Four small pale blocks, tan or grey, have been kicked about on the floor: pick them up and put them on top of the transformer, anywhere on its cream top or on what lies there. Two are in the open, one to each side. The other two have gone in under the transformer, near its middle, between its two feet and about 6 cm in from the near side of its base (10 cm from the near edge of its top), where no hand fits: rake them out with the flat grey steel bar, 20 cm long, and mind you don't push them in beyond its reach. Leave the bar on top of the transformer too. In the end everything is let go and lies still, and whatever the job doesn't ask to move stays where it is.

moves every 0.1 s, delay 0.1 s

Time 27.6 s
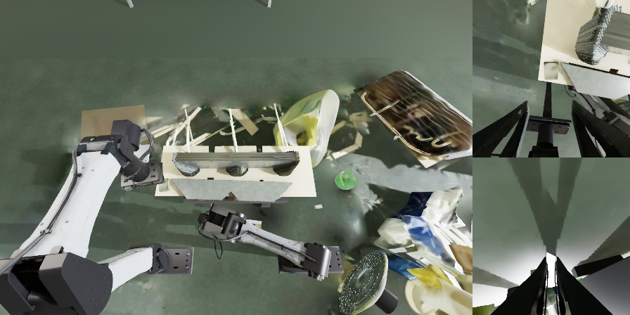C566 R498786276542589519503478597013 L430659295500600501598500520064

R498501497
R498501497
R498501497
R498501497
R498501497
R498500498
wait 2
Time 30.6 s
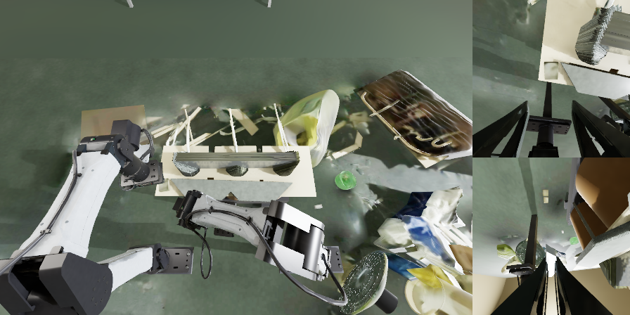C566 R502675269547588502510492599013 L430659295500600501598500520064

R497485572498490497490
R500499564497488497490
R502504557498488497490
R504513540499489497490
R506520524500491496490
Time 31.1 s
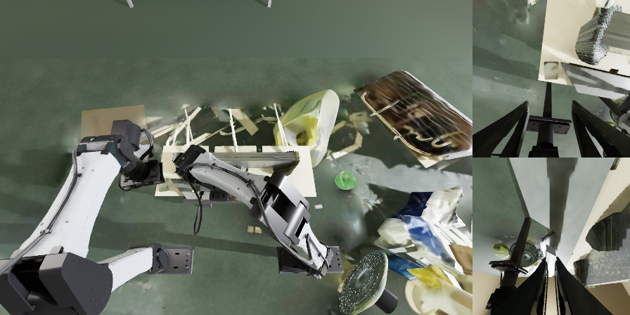C566 R498673293544590498507498600013 L430659295500600501598500520064

R505522515501492497490
R508520511501494495490
R512513508500495494490
R512508508501495494490
R511503508501495495490
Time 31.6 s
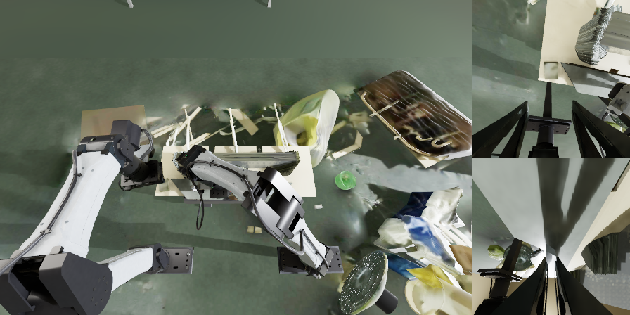C566 R497679294543590500504498600013 L430659295500600501598500520064

R511502508501496495490
R510502508501496495490
R509502509502496496490
R509502509502496496490
R510502509501496496490
R510502508501496495490
R510502508501496495490
R509502509502496496490
R509502509502496496490
R510502509501496496490
R510502508501496495490
R510502508501496495490
R509502509502496496490
R509502509502496496490
R509502509501496496490
R510501508501496495490
R509502508501496496490
R509502509502496496490
R509502509501496496490
R509502508501496496490
R509502509501496496490
R509502509501496496490
R509502509501496496530
R509502509502496496530
R509502509502496496522
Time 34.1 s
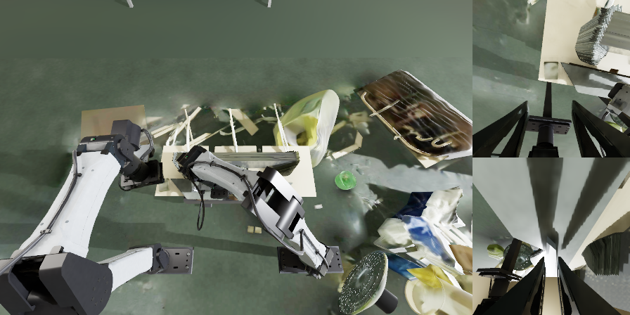C566 R497679294543590500504498600031 L430659295500600501598500520064

R509502507501497496500
R508501506501497496500
R507502506501497497500
R506485506502498498500
R506469506502498499500
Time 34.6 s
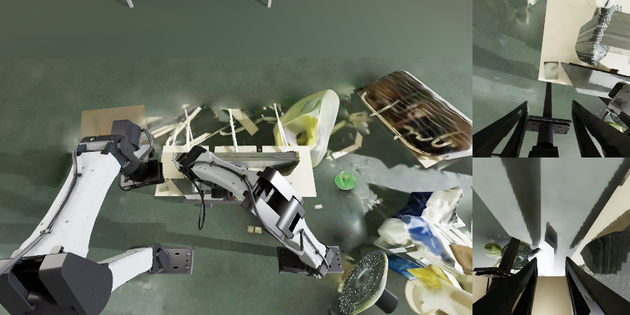C566 R498679295545589501502498600042 L430659295500600501598500520064

R525461503505508504500
R541458503510519510500
R563460499511530512500
R571468496511535512500
R573479494510537511500 L511507491500506500506
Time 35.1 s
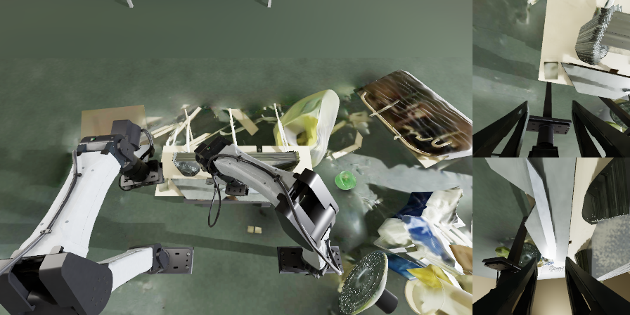C566 R517667293537593497527492596042 L430659295500600501598500520064

R574485492509537510500 L523515483500513501506
R574490494509538509523 L540527467501523503500
R574493496509538509523 L551533459503530504500
R573498499508537508511 L554537454504533504500
R573502500507536507500 L552539454504532504500
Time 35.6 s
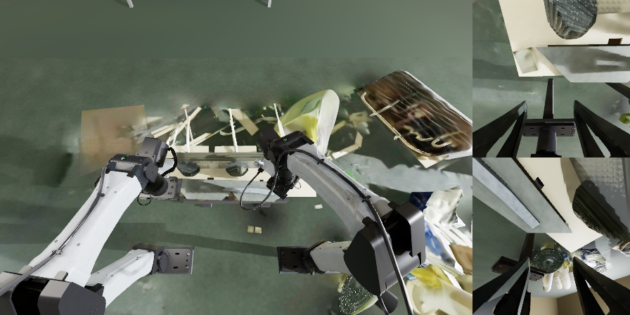C566 R549663291522597492575489565064 L447669283498600503599503486070

R573510500505535506500 L548543454502530504500
R572517500503534505500 L545546455501529505500
R570526500501532505500 L543550458502529505500
R568533501499532505500 L542554459502529505500
R563546499498532505500 L538559464501527505500
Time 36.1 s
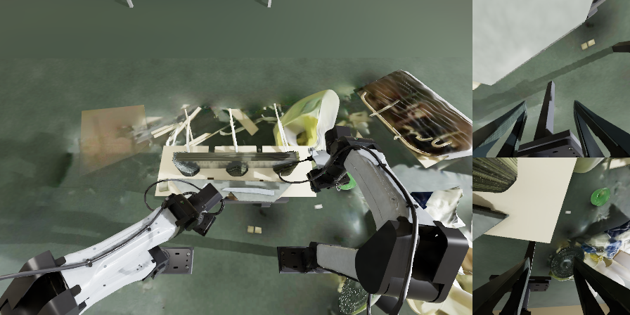C566 R580671294510599490599492514064 L471688266498600510579508439070

R558553499499532504500 L535562469501526506500
R547560498499532503500 L530566478500524506500
R539566497499533503500 L527568484499524506500
R530572496498534503500 L527568492498523505500
R524575495498536503500 L534566498497524503500
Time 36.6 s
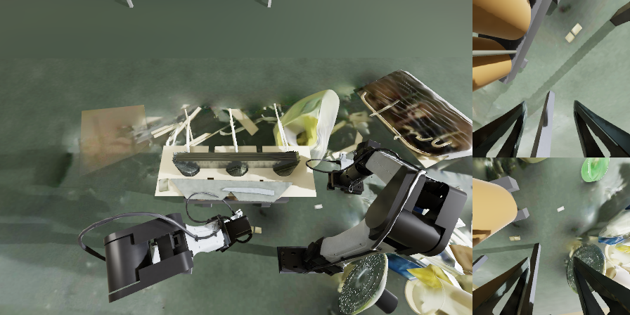C566 R601694296503600491596495474064 L486713259497599510556510418070

R519576495499536502500 L539565502496524500500
R517576495500536501500 L539565502495525499500
R516576495500537501500 L541565501494526499500
R517576496500537501500 L543564501494526498500
R520573501501536499500 L546561502494525497500
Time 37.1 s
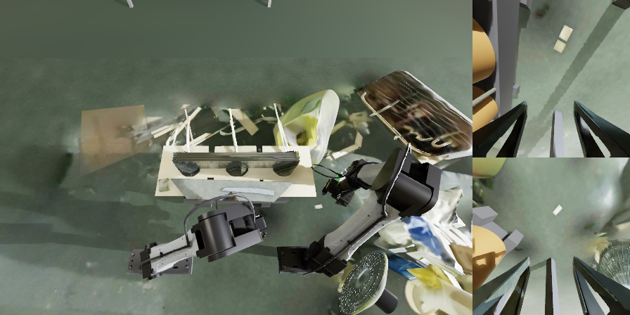C566 R608732295496600491572496431064 L505745263498600508528508404070

R522570505503535498500 L545557502494524497500
R520565504503532497500 L542551500494522499500
R518561502503530498500 L537546499494520500500
R515553501502527498500 L531539497495517500500
R515548502502525498500 L526534495495515500500
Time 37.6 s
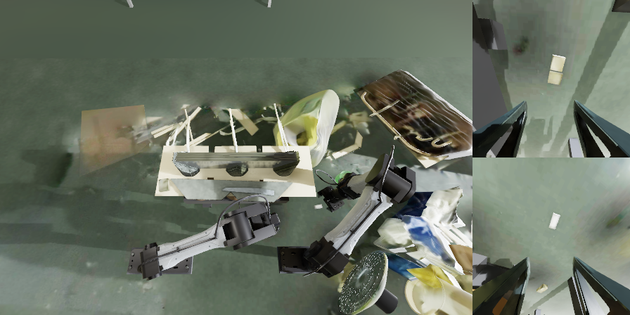C566 R614760296496600496541498409064 L523767267502600504504504400070

R514540502502521498500 L520527493496513501500
R513536502502518498500 L516524491496511501500
R511528500502514498500 L511519490496509501500
R510523500501511498500 L508517490496508501500
R508513500501508498500 L503512489497506500500
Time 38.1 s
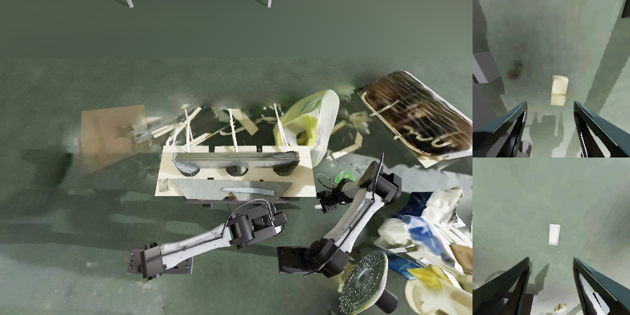C566 R616775297497600499521500402064 L531776268500600503493503400070

R508507500500505498500 L500508489497504500500
R508503500500503498500 L496505488497503501500
R507502500 L497504489497503500500
R506503498 L497505489497502500500
R506503498 L496505489497502501500
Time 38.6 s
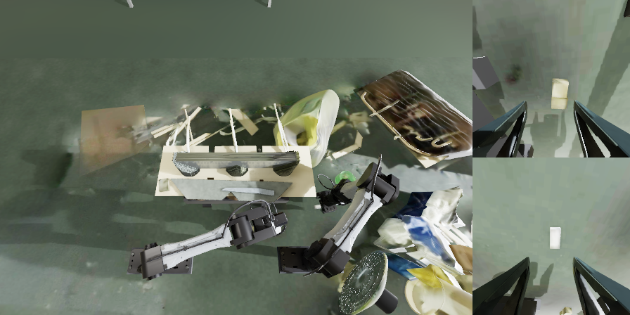C566 R617776298497600500518501402064 L531777268500600503492503400070

R506503498 L496505489497502501500
R506503498 L497504489497502501500
R506503498 L497504489497502500500
R506503498 L497505490497502500500
R505502498 L496505489497502501500
R503501498 L496505489497502501500
R502500499 L496505489497502501500
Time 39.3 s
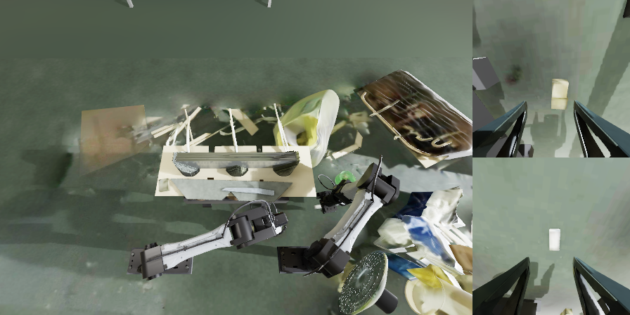C566 R618776297498600501517501401064 L531777268500600503491503400070

R502500499 L496505489497502501500
R502500499 L496505490497502500500
R502500499 L497504491497502500500
R502500499 L497503492497501500500
R502500499 L497503493497501500500
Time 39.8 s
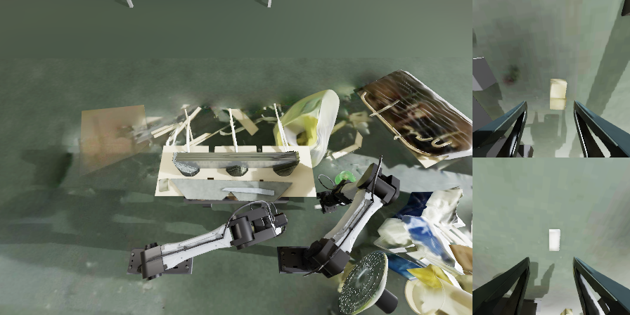C566 R618776297498600500517501401064 L531777267500600502491502400070

R502500499 L496503493497501501500
L497503493
L497503493
L498503494
L497503493
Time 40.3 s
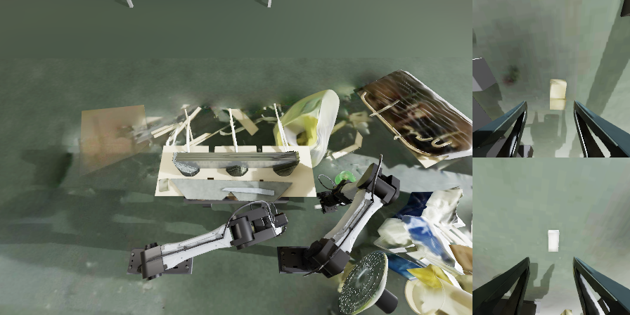C566 R618776297499600500517500401064 L531777267500600502491502400070

L497503493
L497503493
R501503500 L497505492
R501506500 L497508491
R501507499 L497509491
R500507498 L498509492498502500500
R501507499 L500509493
R502507500500500500500 L501508493
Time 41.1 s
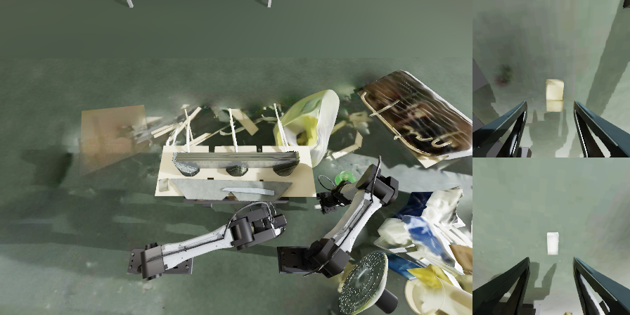C566 R619779297499600500516500401064 L530780266499600501490501401070

R501507500 L500508493
R500507499 L500509493
R500507499 L501509494
R500508499500500500500 L501509495
R501508500 L501509495
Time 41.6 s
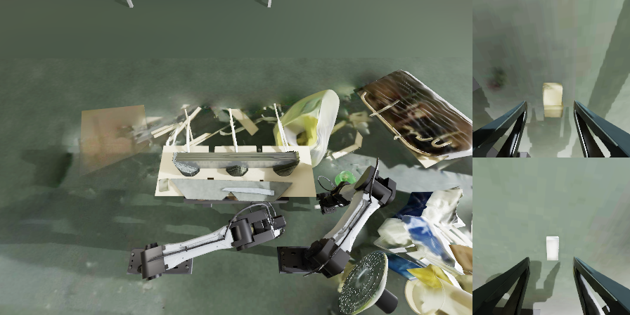C566 R619782297499600500516500401064 L530783265499600501489501401070

R500507500 L501508495
R500507500 L500509495
R500507500 L499509495
R500507500 L499508495
R500507499 L499509495
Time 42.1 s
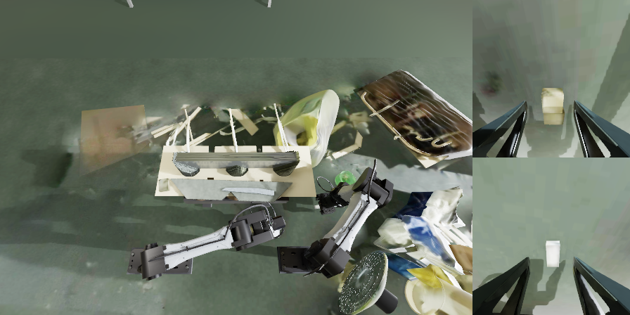C566 R620785297499600500515500401064 L530786265500600501489501401070

R499508499 L500509495
R499507499 L500508495
R498507499 L499508495
R498508499 L498509495
R499506499 L498508495
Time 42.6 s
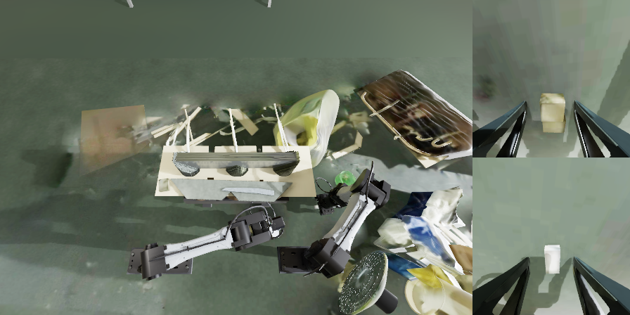C566 R620788297499600500515500401064 L531790265500600501489501401070

R497505497 L495507494
R496504496499500501500 L491508493498501502500
R500500500500500500500 L500500500500500500500
R500500500
R499499500
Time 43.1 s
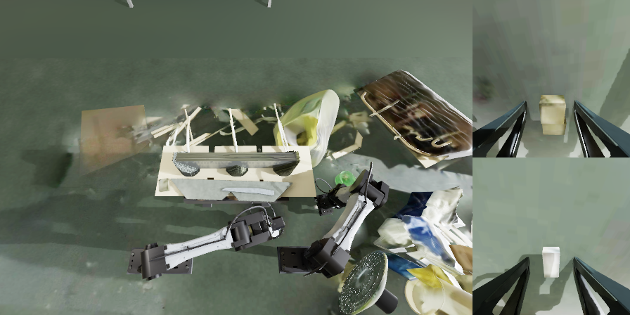C566 R619790296499600500515500401064 L531790265500600501489501401070

R499498500
R499497500
R499496500
R498495500
R498494500
R498494500
R498493500
R498492500
R498492500
R498492501
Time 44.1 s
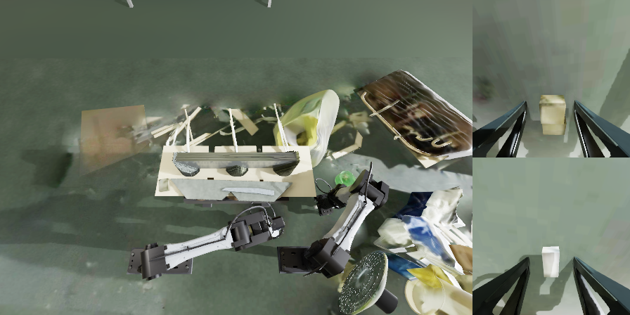C566 R619790296499600500515500401064 L531790265500600501489501401070

R499492502
R500492503
R500492503
R500492503500500500460 L499500500500500500460
R500492503500500500460 L499500500500500500460
R500492503500500500460 L498501499500500501460
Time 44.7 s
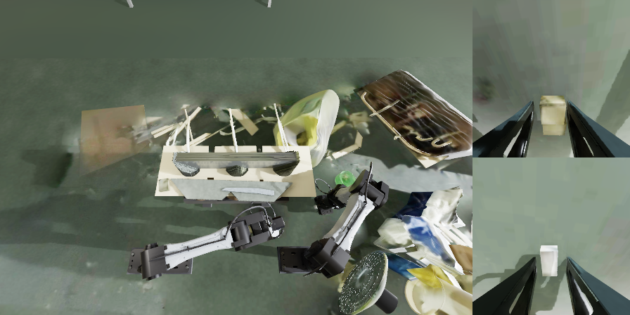C566 R618790295499600500515500401035 L531790265500600501489501401040

R500492503500500500475 L498500499500500501470
R500492503500500500482 L498500499500500501472
R501492504500500500482 L498500499500500501472
R503492506501499500482 L498500499500500501472
R510481513503499498490 L506486502500500499490
